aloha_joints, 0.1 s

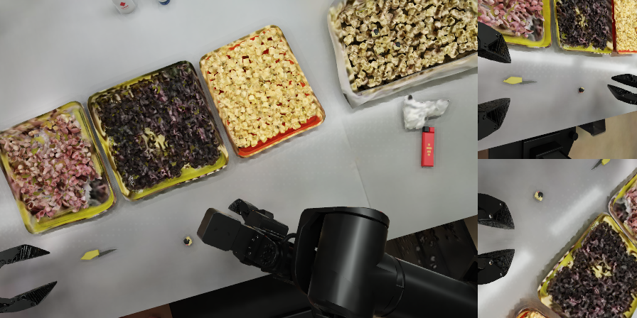R joints 0 -27 43 -133 -33 78 -17, 257 -5 51, 33 37 -87, 76 -65 1, 28. L joints 34 67 7 -97 12 -14 -63, 260 337 99, 0 -65 -76, -100 0 -1, 50. Camera 284 -79 847, 10 3 -99, -28 -96 -6
[0.598, 1.173, 0.120, -1.694, 0.217, -0.247, -1.102, 0.54, -0.007, -0.471, 0.751, -2.313, -0.568, 1.369, -0.292, 0.31]

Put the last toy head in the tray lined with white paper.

[0.598, 1.173, 0.120, -1.694, 0.217, -0.247, -1.102, 0.55, -0.059, -0.362, 0.878, -2.253, -0.537, 1.416, -0.329, 0.32]
